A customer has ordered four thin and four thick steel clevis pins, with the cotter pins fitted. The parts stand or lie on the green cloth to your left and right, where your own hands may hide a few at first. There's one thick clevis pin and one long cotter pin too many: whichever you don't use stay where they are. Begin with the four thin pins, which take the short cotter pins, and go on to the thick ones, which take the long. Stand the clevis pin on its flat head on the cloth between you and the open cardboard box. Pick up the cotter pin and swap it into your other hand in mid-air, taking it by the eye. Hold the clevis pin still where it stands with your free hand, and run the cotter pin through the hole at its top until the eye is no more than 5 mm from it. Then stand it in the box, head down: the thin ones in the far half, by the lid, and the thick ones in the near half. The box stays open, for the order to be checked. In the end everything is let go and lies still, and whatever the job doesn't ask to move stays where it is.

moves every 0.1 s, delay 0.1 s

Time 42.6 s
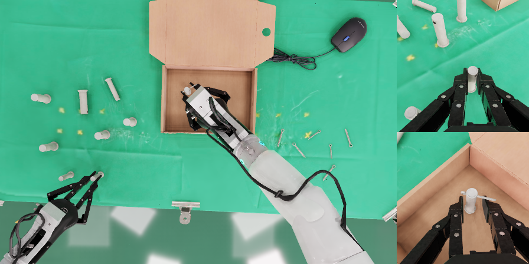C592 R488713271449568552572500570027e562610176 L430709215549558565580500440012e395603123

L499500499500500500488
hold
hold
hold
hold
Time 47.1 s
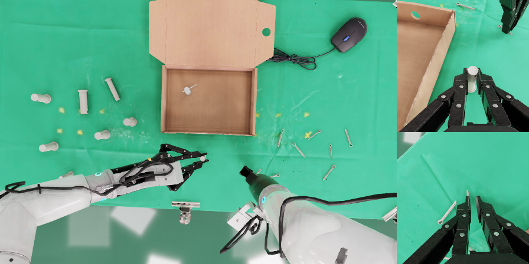C592 R533717212500600500420500560010e576587196 L501709227580558516520500402013e418609175

R501503501 L501501500500500500515
R499502499 L500501499500500500515
R499502499 L500501499500500500512
R499502498
R500502498500500500491
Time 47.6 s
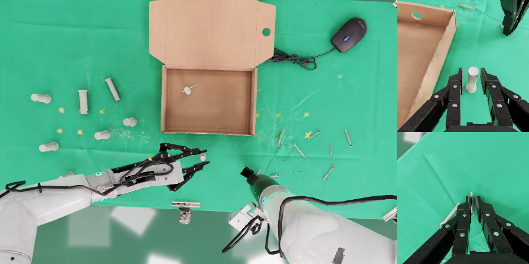C592 R534718212501600500420501560009e576588195 L501709227580558516520500402025e419609175

R500502498500500500491
R501502497
R502501498
R502500498
R502500498
R501501498
R502501498
R502500498
R501500498
R501501498
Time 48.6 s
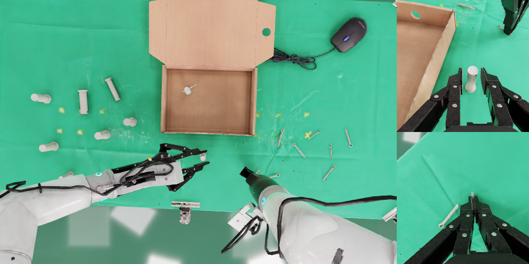C592 R534719212500600500420500560002e576588195 L501709227580558516520500402026e418609175

R501500499
hold
R501492499498501500499 L495493499501499498500
R501484499495503500499 L490486499502498497500
R492474508494517505499 L482480495497489492500
R484467514494531508499 L476477493493481488500
R483471515493541509499 L478485484487473485500
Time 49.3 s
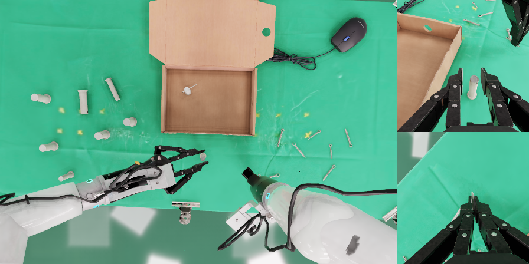C592 R532712210496600491431503572002e578585196 L499700228583550524530497405026e413610165

R483478514493546510499 L484491479482468482500
R484484512492548510499 L493498471477465480500
R486487508490548510499 L499500469474464479500
R487488508488548510499 L506500467474466479492
R487489508487548510499 L508500467475468479492
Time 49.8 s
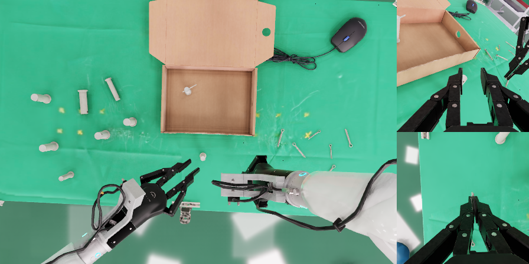C592 R522702214470595489509514599002e588583191 L494692222572535559568452445025e411614128

R487490508485548510499e520511474 L508500473481475484494
R487490507484546511499e518512472 L507501479485481488500
R486491506482545512499 L504501490492490493500
R486491506481545512499 L503501495497497498500
R484490508480544513499
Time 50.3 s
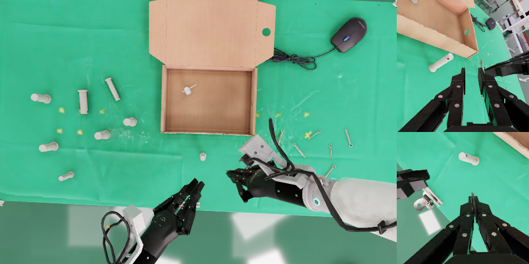C592 R514697217447585498573547549002e597588179 L497692213558537573567428483018e422612105

R482489508479542514499
R479491509481537513499
R476491510484531513499
R479497508492520508499
R485505506498511503499 Le494500504
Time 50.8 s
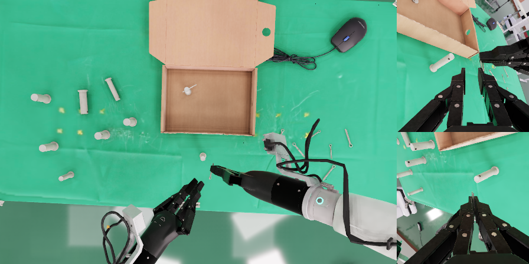C592 R503692221432573512570568478002e601593169 L497692214558537573568428483018e422612105

R491504504501504501499 Le494500504
R496500502 L498500502
R498498503 L499499502
R499498504
R499498504
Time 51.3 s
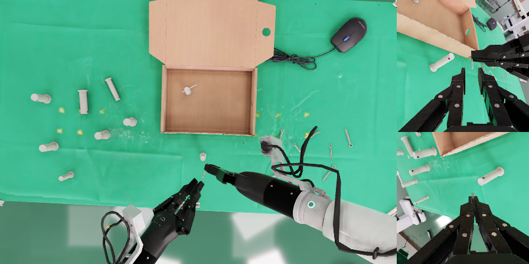C592 R500694222432572516567569472002e601595167 L497692214558537573568428484018e421612106

R499498504
R499498503
R499498503
R499499502
hold
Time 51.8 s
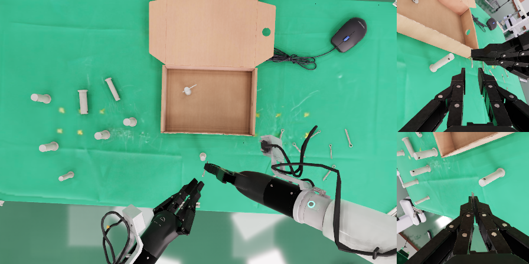C592 R500694222432572516567569473002e601595167 L497692214558538573568428483018e420612106

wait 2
L504501504501501500494
L507503508502501500494
L508502510
L508501508
L505500504500501499495
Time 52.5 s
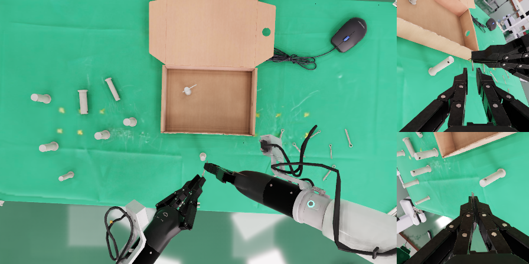C592 R500693222432572516567569473002e600595167 L498693216558536573568429482013e422614109

L503501501500501500495
L501500501500500500489
L500501500500500500492
hold
hold
